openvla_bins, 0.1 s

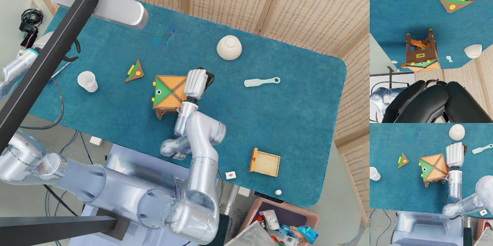R 84 -166 1112, 31 -25 92, -12 -97 -22, 9, tips -18 93 110, -40 102 140, -39 76 93, -50 75 74, -64 75 60. L -382 -247 1064, 76 29 58, 22 -96 20, 14, tips 9 96 116, 33 107 145, 30 72 85, 43 78 70, 57 75 56. Camera 1224, 0 -30 -95

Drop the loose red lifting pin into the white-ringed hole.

120 127 128 124 134 120 0 128 128 128 128 128 128 128 128 128 128 128 128 128 128 128 128 128 128 128 128 128 36 128 128 128 128 128 128 128 128 128 128 128 128 128 128 128
